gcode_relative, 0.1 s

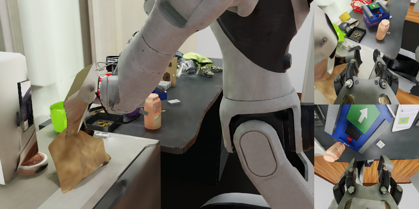R 369 -154 186, 1 -1 -100, -1 -100 1, 66. L 309 258 180, 43 -80 -42, -88 -47 -1, 34. Camera -169 1136 543, 36 -86 -35, -92 -39 -1

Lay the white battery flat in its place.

T1 G91 G1 X-4.3 Y-9.9 Z-8.9 A0.2 B0.4 C-3.3 S65.6
T2 G91 G1 X0.0 Y0.0 Z0.0 A0.0 B0.0 C0.0 S33.3
